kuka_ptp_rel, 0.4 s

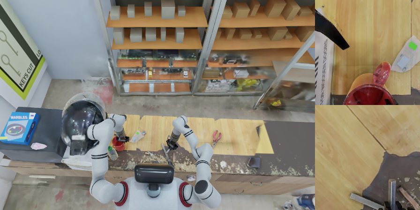R joints 65 105 -93 -61 -128 -109 259, 346 -109 59, -12 11 -99, -66 -75 -1, 11. L joints 70 64 39 78 14 45 -191, 364 225 107, 0 0 -100, 0 -100 0, 4. Camera -138 -9 1342, 55 0 -83, 2 -100 1

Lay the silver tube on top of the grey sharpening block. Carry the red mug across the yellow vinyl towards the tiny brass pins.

R: PTP_REL {A1 3.22, A2 4.66, A3 -4.15, A4 -4.15, A5 1.39, A6 -2.22, A7 -5.05}
R: GRIP(0.0)
L: GRIP(0.0)
